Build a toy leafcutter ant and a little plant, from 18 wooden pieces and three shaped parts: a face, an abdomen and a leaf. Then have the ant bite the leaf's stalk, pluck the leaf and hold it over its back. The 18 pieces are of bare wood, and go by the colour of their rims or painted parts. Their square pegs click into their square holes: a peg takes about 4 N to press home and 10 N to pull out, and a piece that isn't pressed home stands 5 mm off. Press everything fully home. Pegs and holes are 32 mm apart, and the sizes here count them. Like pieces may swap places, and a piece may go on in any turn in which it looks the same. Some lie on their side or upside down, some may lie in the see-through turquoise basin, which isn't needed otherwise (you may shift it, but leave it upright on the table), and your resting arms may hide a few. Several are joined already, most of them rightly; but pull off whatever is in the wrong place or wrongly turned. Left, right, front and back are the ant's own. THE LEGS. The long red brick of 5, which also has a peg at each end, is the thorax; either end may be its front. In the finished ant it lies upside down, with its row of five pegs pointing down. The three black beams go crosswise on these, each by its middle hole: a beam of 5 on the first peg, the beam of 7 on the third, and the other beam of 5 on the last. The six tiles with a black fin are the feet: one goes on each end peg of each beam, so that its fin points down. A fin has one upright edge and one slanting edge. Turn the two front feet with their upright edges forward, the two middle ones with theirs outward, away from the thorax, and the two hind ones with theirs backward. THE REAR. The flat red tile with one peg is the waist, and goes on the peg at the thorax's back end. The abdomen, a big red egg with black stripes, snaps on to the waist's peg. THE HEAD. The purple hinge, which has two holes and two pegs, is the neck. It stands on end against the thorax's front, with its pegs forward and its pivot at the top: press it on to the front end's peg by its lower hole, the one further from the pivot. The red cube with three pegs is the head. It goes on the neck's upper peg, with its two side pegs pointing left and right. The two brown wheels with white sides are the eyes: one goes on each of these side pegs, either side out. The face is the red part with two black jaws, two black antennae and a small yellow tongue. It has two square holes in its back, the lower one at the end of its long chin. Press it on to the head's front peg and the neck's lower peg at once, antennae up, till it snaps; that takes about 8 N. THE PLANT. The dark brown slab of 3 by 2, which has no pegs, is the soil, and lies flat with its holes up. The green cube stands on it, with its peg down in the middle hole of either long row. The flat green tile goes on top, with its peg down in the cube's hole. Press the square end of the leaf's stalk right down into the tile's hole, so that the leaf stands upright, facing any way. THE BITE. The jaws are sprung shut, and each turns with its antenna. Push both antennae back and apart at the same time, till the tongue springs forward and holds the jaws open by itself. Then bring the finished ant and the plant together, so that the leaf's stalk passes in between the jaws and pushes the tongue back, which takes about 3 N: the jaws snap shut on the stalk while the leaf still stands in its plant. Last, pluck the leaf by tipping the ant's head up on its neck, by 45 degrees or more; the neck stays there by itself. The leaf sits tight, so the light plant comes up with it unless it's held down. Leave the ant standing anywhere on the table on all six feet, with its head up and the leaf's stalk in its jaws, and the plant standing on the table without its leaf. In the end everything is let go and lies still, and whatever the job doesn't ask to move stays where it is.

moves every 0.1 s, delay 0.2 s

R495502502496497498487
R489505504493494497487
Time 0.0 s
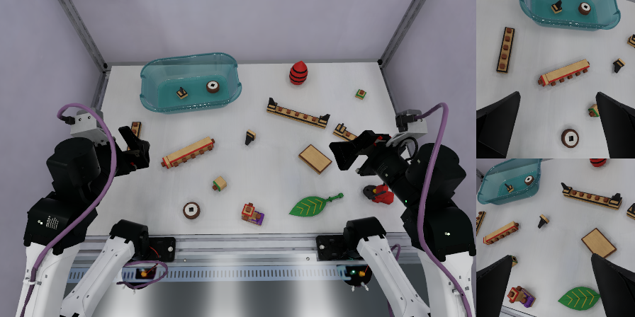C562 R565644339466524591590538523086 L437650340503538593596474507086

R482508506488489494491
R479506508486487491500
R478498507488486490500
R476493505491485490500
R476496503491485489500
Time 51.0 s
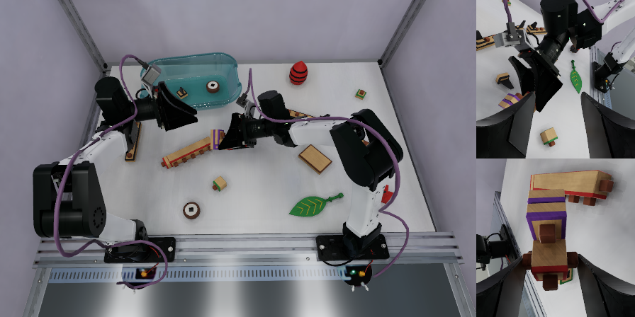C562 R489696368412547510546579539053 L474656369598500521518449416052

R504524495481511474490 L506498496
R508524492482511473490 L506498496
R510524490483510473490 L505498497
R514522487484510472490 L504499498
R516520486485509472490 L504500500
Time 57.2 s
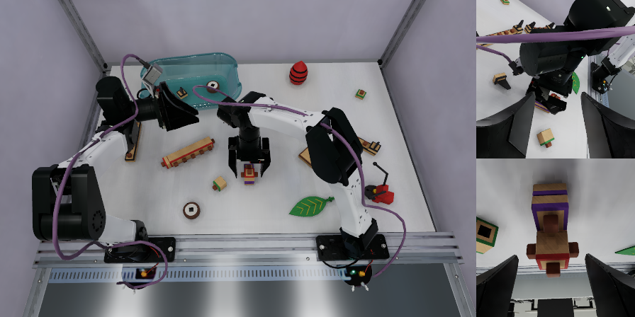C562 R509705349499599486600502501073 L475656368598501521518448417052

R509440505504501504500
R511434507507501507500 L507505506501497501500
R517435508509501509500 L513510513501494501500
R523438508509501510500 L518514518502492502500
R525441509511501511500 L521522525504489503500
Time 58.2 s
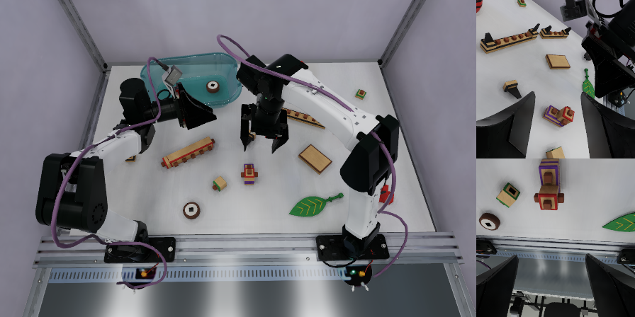C562 R517672354483598503598517498073 L488664376594505533531450419052

R518472500508498507500 L521537527509481510500
R511483498504497504500 L519540526510480512500
R505493498502497502500 L515536521509483511500
R503498499500497501500 L513540518509482513500
R503498500500497501500 L512543516510481514500
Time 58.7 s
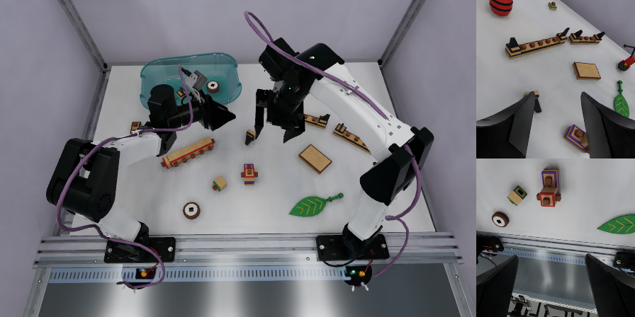C562 R523663355477596512597524498073 L499674384586512549550461422052

R503498500500497501500 L507536512509484512500
R503498500500497501500 L508538508509485514500
R502498500 L505538508510483515500
R502498500 L505540506512481517500
R502498501 L505543500511482518500
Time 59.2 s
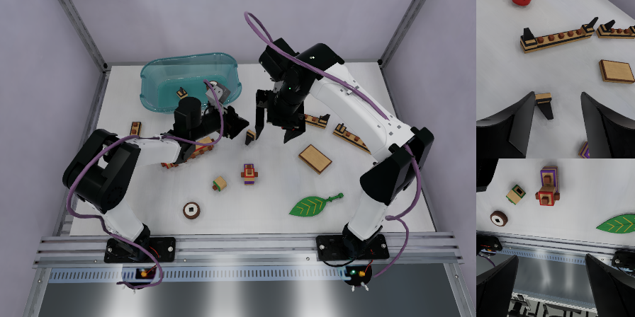C562 R523663354477597512597523498073 L506685387575520563567475429052

R502498501 L498534500509485515500
R502498501 L492526506508488510500
R502498501 L490521510507491506500
R502498501 L491521510506493505500
R501498500 L494521506504495504500
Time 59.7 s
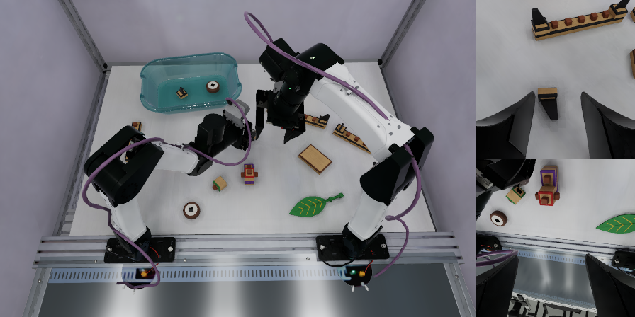C562 R523663354477597512597523499073 L511697386562526573577492437052

R500498500 L496515504504497503500
R500498499 L499510503505498502500
R499498499 L500508502505499501500
R500498499 L500508502505499501500
R499498499 L500508503504499501500
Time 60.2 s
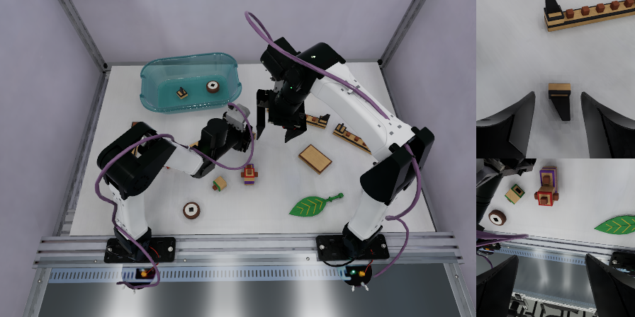C562 R524663355476596511597524500073 L510704387558529576580496441052

L500505502504499501500
L500503502504499500500
L500499502504500500500
R500498499 L500497502504500499500
L499498502504500500500
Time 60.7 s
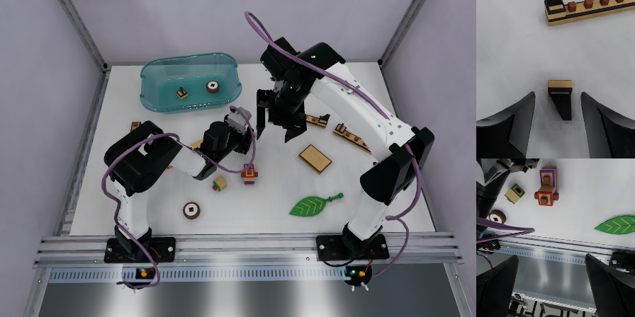C562 R523663355476596511597524500073 L510706388557529577581497441052

L499498502504500500500
L499498502504500500500
L499498502503500500500
L499498501503500499500
L499499501503500499500
L499499501503500500500
L499499501503500499500
L499499501503500500500
L499499501503500500500
L502507504503500500500
L504513505503500499500
L506517507503500499500
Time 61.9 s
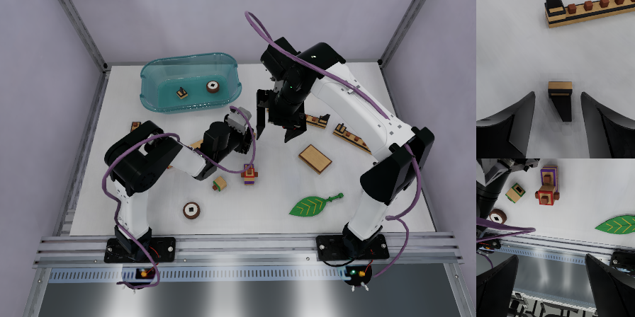C562 R523663355476596511597524500073 L510707388557529577581498441052

L506512507504500499500
L507503508505500498500
L508497508506500497500
L507497508506500497500
L506501507505500497500
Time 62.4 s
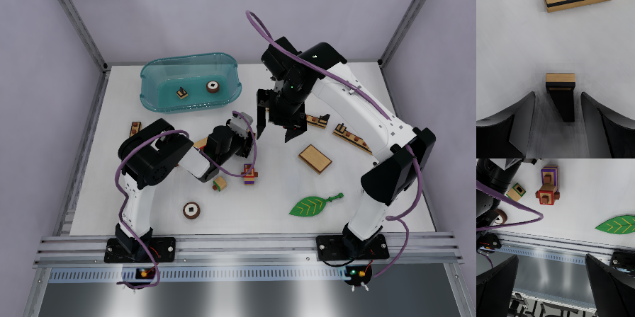C562 R523662355475596511597525501073 L512714389557530577581498441052

L505502506504500498500
L504501506504500498500
L504499506505500498500
L503499504504500498500
L502499503504500498500
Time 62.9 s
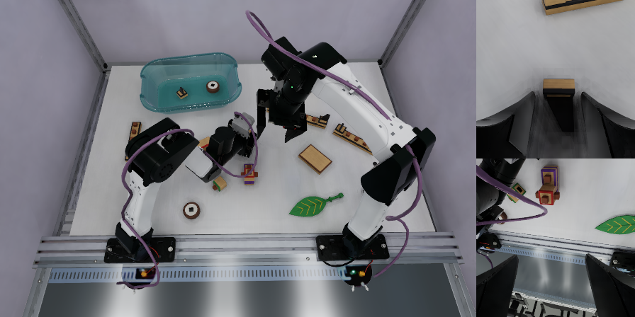C562 R523662355475596511597525501073 L513716390557529577581498441052

L501499502503500499500
L501499502
L501499502
L501499502
hold
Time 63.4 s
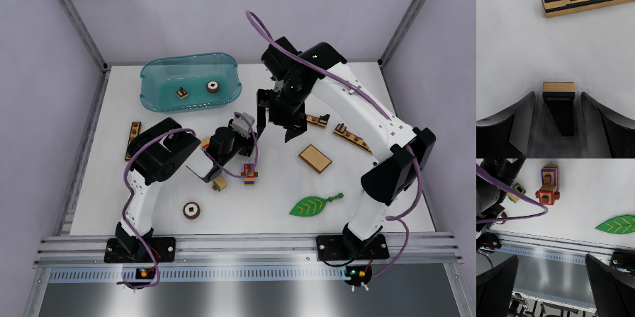C562 R523662355475596511597525501073 L513716391557527577581498441052

L501499502
hold
hold
hold
hold
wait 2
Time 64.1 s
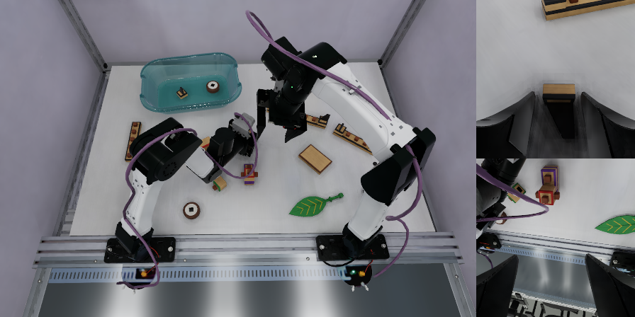C562 R523662355475596511597525501073 L514716391557526578581499441052

L500499499500500500466
L500500499500500500466
L500500499500500500475
L499500500500500500488
L499500500500500500488
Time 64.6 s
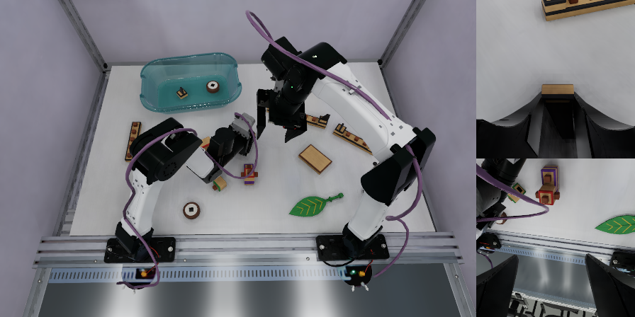C562 R524662354475596511597525501073 L514716391557526578581499441031

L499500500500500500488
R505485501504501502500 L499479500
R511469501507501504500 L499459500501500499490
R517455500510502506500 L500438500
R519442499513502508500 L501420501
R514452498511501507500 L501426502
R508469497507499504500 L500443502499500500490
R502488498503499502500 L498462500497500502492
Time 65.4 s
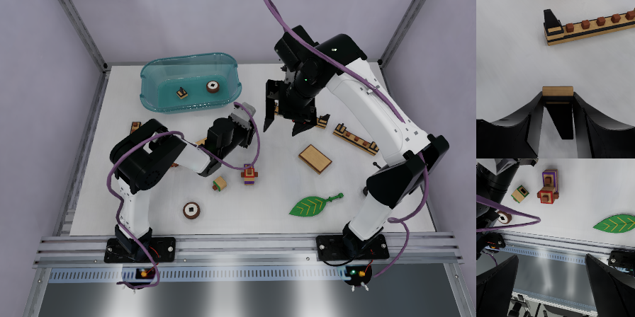C562 R529650355470593521595530500073 L515694393558520579581499441026

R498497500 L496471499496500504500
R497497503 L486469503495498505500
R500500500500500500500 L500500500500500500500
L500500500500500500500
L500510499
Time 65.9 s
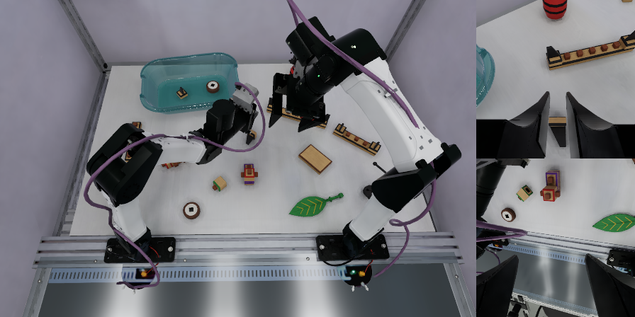C562 R530648354470593522595531501073 L516681394558520579581499441018

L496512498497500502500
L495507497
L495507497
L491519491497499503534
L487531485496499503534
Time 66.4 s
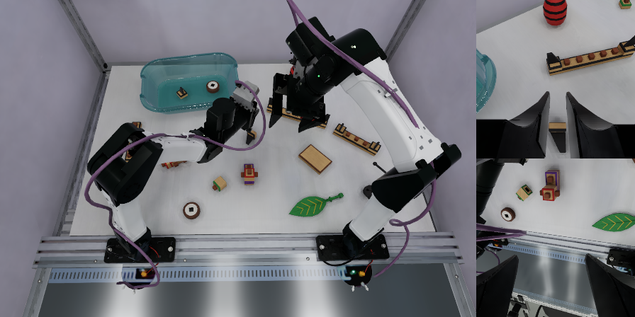C562 R530648354470593522595531501073 L516682395558519579581499441018

L481543479494498504525
L480547475494498505500
L483540477495498504500
L487529483496499502500
L492525491
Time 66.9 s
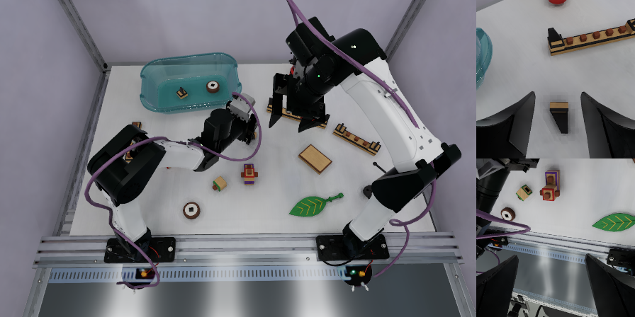C562 R530648354470593522595531501073 L512694388556525579582500442052

L494523496
L495525497
L494525496497499501500
L494521496
L494517496
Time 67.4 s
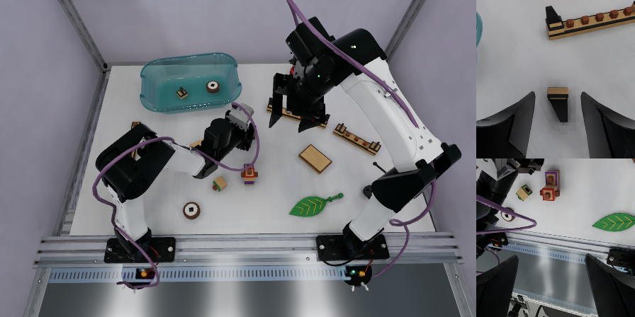C562 R530648354470593522595531501073 L511701387556527579582500442052

L494517496
L494518496
L493519496497499501500
L493516496497499501500
L493513495497499501500
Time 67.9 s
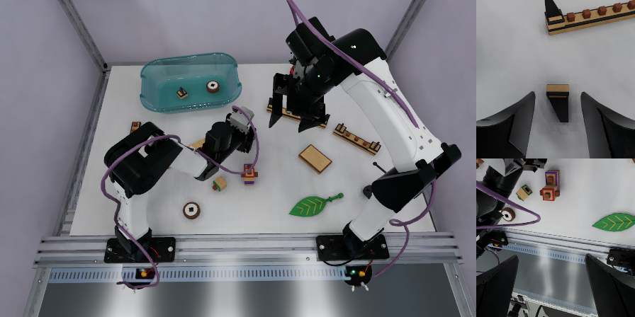C562 R530648354470593522595531501073 L512704388556526579582500442052

L493510495
L493509495497499500500
L493510495497499501500
L492510495497499501500
L493511494497499501500
